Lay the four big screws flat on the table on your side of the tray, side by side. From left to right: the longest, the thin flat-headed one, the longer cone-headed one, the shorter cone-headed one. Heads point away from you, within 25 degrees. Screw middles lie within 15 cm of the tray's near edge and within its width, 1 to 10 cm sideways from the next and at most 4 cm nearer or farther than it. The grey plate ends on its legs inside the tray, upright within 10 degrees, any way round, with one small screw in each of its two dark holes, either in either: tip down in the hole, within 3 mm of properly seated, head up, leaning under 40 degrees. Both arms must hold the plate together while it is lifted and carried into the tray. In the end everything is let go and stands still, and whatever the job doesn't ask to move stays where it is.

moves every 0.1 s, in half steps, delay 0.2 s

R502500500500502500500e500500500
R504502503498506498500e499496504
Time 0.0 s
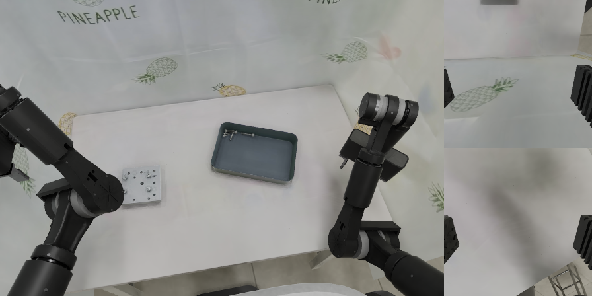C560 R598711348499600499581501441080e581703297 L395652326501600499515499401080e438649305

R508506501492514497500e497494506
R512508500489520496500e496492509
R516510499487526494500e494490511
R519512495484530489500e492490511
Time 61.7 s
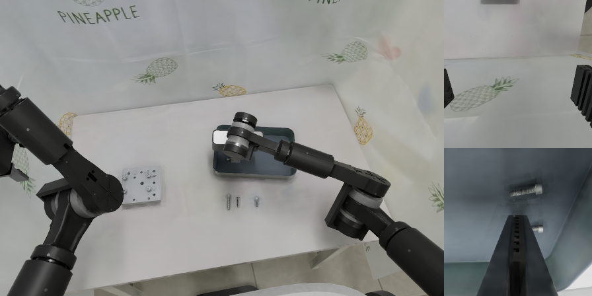C560 R510727379493596527400493498000e590681323 L395652326501600499515499401080e438649305

R506490509
R503494507
hold
hold
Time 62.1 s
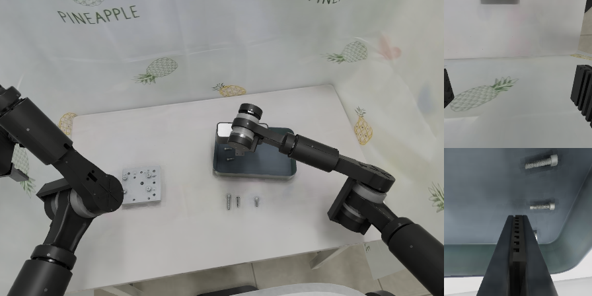C560 R512724381493596527400493498000e591679325 L395652326501600499515499401080e438649305

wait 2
R499502506501480496514
R500506512500462490513
R501506518500450486505
R498504522501438484500
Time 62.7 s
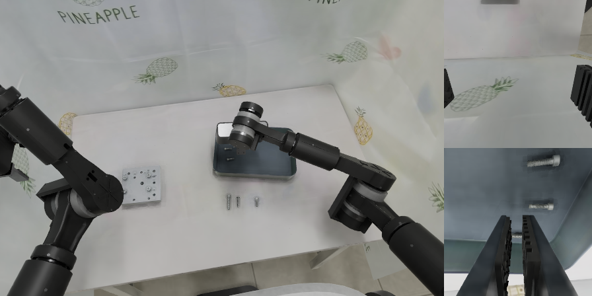C560 R512725382492596526402497483013e592677327 L395652326501600499515499401080e438649305

R500504522501434484500
R500504520500432486500e495486507
R500504520502434486500e493490505
R497506516502434488500
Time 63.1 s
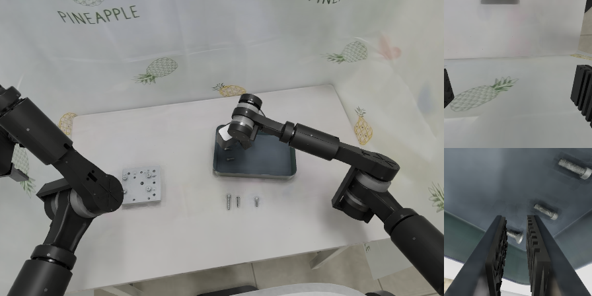C560 R512726387492597522424508435013e592672330 L395652326501600499515499401080e438649305

R497502516502434488500
R501504518502436488500
R498504520502436490500e486490501
R498504520502436490500e480494498
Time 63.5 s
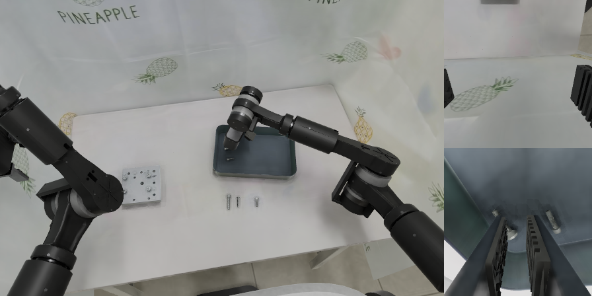C560 R511728389489598517468513406013e591668332 L395652326501600499515499401080e438649305

R496506513501448494500
R496504511501460496500
R498502510501472496500
R498500510501482496500
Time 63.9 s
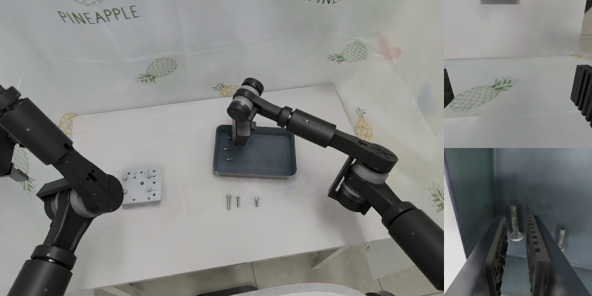C560 R511729393488598513510515402013e588666332 L395652326501600499515499401080e438649305

R499502506500488498500e487506494
R499500504502494500500e491512492
R494502497
hold
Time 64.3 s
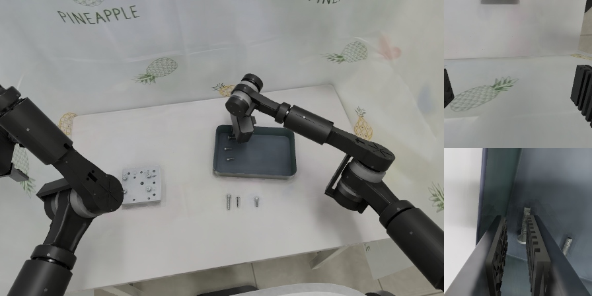C560 R511729395488598513520516403013e586665332 L395652326501600499515499401080e438649305

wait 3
R493512495500508500500
R488524490500516500500
R489528492498510500500
R494526499
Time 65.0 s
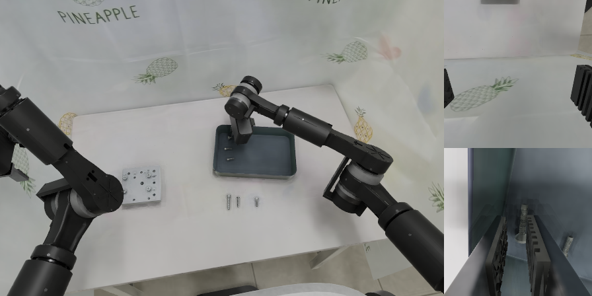C560 R509731394488598514514516402013e585667331 L395652326501600499515499401080e438649305

R498516500
R500510500
R500504500500500500492
R500502500500500500492
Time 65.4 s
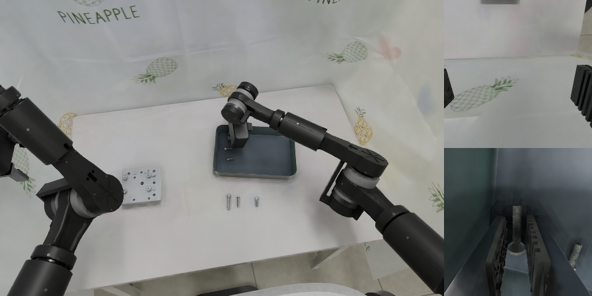C560 R509735394489598514513515402013e583668330 L395652326501600499515499401080e438649305

hold
hold
hold
R500500500500500498506
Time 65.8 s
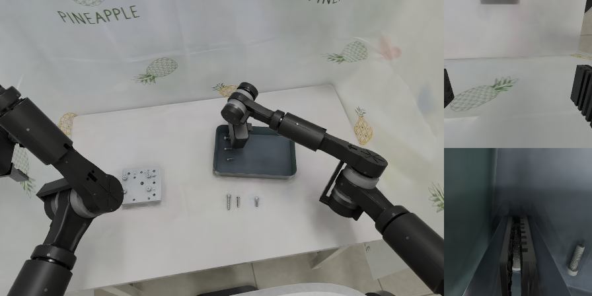C560 R509735394489598514513515402005e583668330 L395652326501600499515499401080e438649305

hold
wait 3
R500480500500508500500
R500460498498514500500
R504444480496530499500
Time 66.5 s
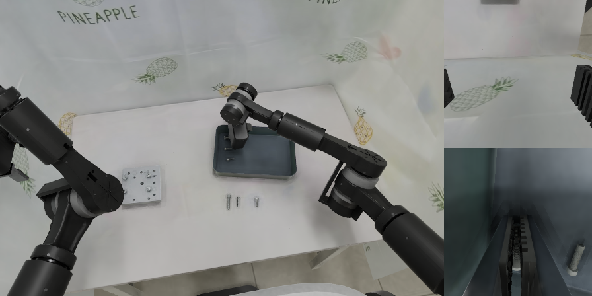C560 R509735394490599513511515402005e583667330 L395652326501600499515499401080e438649305

R506434465496548499500
R508454443496550501500
R511476425496550501500
R515492415496552499500e507554471
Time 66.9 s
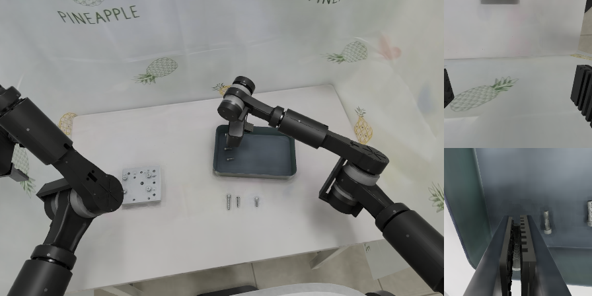C560 R510722384495599513474512404005e584669329 L395652326501600499515499401080e438649305

R514496411496554499500e498556463
R513498405496556499500
R513496405498556498500
R511496404500558500500
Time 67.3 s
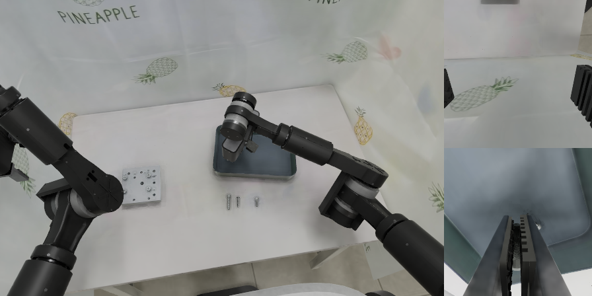C560 R515720368502599512439511422005e585677324 L395652326501600499515499401080e438649305

R511496402500558500500
R514496397500558498500
R513496395502560498500e485536457
R507528416502558498500e495534460
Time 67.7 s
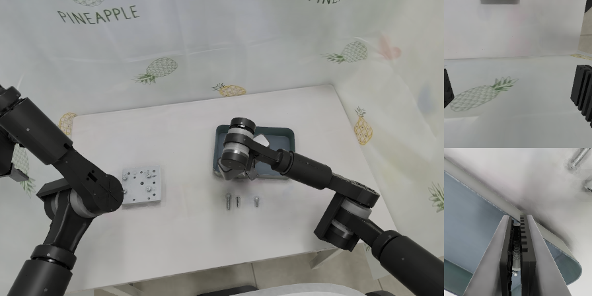C560 R519718348510599511410514459005e583687315 L395652326501600499515499401080e438649305

R508558445505554497500
R506566468503538496500
R500566486500522498500
R501548496500512498500e518504503
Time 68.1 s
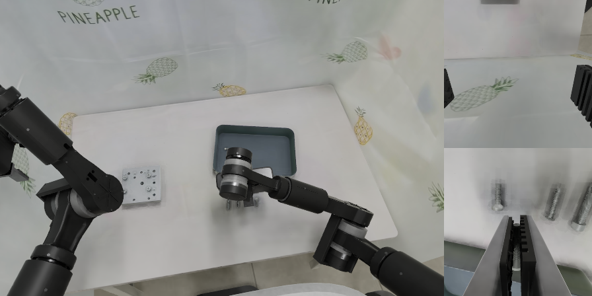C560 R520727335515598509401516497005e582694307 L395652326501600499515499401080e438649305

R503530496e520496516
R505514505
R502510500
R500504500500500500514
